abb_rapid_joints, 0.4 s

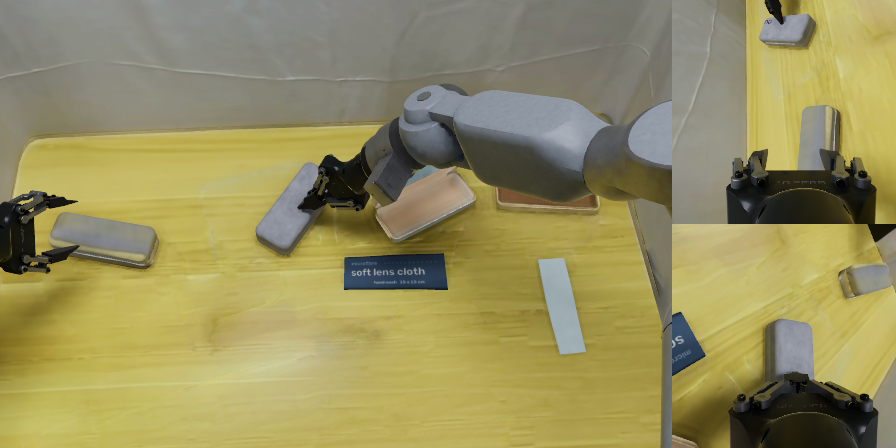R joints 13 56 -91 60 8 27 -19, 625 -141 43, 27 57 -77, 65 48 59, 0. L joints 8 -42 42 -65 3 -22 41, 664 181 124, 39 -59 -71, -70 30 -64, 64. Camera 90 0 1012, 44 -16 -88, -35 -94 0
T_ROB_R: MoveAbsJ [13.5,55.9,-91.4,60.2,8.4,26.9,-18.8], vmax, fine, tool0;
T_ROB_R: g_MoveTo 0.0;
T_ROB_L: MoveAbsJ [8.2,-42.3,42.0,-65.1,3.4,-21.9,41.2], vmax, fine, tool0;
T_ROB_L: g_MoveTo 63.7;

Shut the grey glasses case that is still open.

T_ROB_R: MoveAbsJ [20.0,51.0,-91.1,67.9,9.9,25.0,-23.7], vmax, fine, tool0;
T_ROB_R: g_MoveTo 44.8;
T_ROB_L: g_MoveTo 63.6;
